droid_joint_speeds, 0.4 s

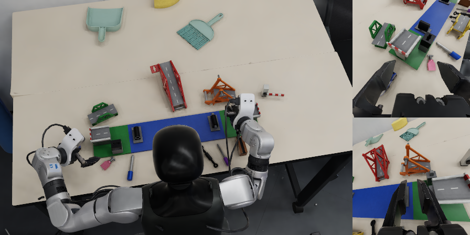R joints -30 -21 -31 -25 47 82 -4, 350 -197 92, 84 22 -50, 7 -95 -30, 18. L joints -9 62 17 12 -22 16 -79, 258 262 65, 42 -67 -62, -82 -57 5, 85. Camera -355 48 1332, 48 -5 -87, -10 -100 0

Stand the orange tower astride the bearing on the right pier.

[-0.09, 0.08, 0.21, 0.24, 0.10, -0.32, -0.37, 0.78, 0.00, 0.00, 0.00, 0.00, 0.00, 0.00, 0.00, 0.00]
